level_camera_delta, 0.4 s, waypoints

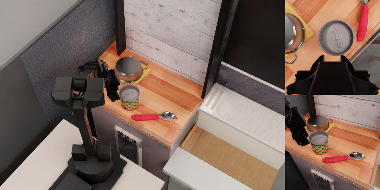R -90 920 665, 26 96 6, 17 1 -99, 32. Camera 980, 0 81 58, 100 0 0

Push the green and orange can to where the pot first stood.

R558506500497502500499
